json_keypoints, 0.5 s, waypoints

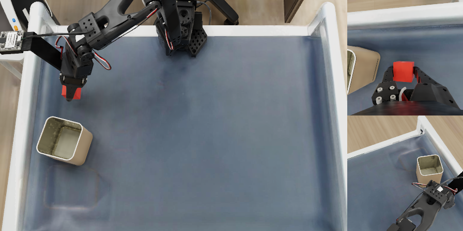R 135 -220 54, 20 -35 -92, -98 -8 -18, 30. Camera 356 18 712, -26 -3 -96, -8 100 -1
{"arm": {"points": [110.6, -178.1, 164.0, 159.2, -217.6, 58.7, 110.1, -221.5, 49.4]}}

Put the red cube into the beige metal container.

{"arm": {"points": [135.7, -175.4, 228.5, 177.2, -218.6, 124.1, 158.7, -225.8, 121.6]}}
